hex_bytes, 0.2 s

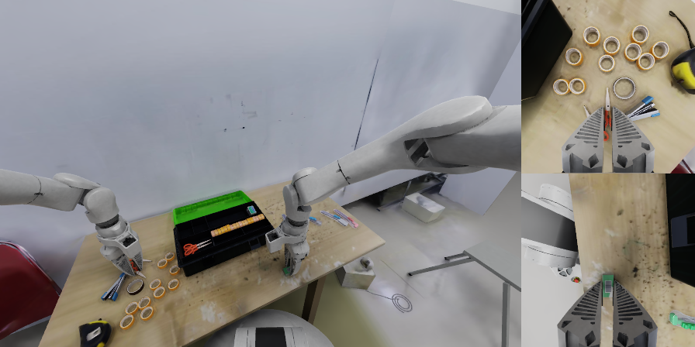R 106 655 432, 0 100 0, -33 0 94, 24. L -465 657 430, 0 100 0, -49 0 -87, 16. Base. Camera 672, 0 50 87, 100 1 0

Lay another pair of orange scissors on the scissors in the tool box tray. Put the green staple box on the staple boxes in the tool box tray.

800800800800800800D968067FF7FF800800800E52800800800
